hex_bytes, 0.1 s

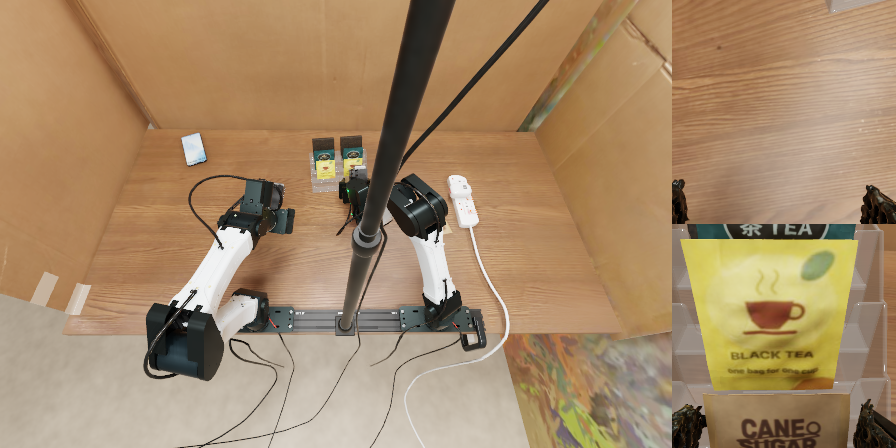R 74 859 648, -4 36 93, 100 -2 5, 64. L -165 747 434, 9 82 57, 99 0 -17, 76. Camera 899, 1 88 48, 100 -1 0

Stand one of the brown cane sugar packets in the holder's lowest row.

7F98028038008018114AA8008008008008008001C1
